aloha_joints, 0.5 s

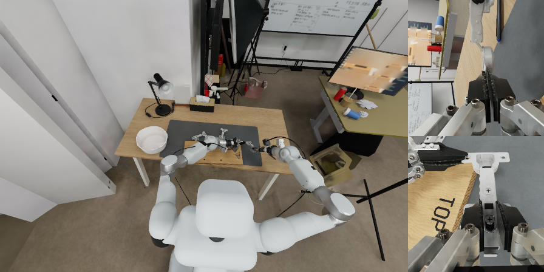R joints 22 20 -64 85 98 -38 -12, 626 -291 101, 53 47 -71, 36 -88 -31, 16. L joints -8 -81 57 -50 8 -26 11, 684 -227 90, 36 -88 -32, -32 20 -92, 2. Camera -124 51 1162, 62 3 -79, 7 -100 2
[-0.148, -1.417, 0.990, -0.872, 0.133, -0.452, 0.186, 0.02, 0.384, 0.357, -1.110, 1.483, 1.714, -0.661, -0.208, 0.16]

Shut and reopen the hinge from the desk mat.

[-0.153, -1.354, 0.987, -0.954, 0.127, -0.429, 0.196, 0.20, 0.385, 0.357, -1.110, 1.483, 1.714, -0.663, -0.208, 0.00]
